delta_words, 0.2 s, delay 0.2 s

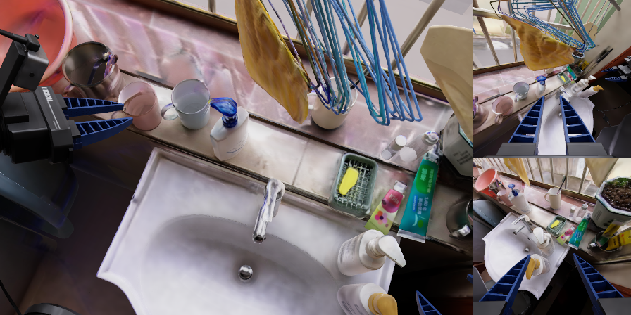R 314 622 8, -28 68 68, 95 12 27, 87. L -166 506 239, 82 47 33, 51 -34 -79, 31. Camera 859, 0 94 33, 100 0 0

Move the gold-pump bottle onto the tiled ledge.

R left 14 down 26 near 45 tipaway 6 ccw 10 tipleft 2 close 1 L right 0 open 1
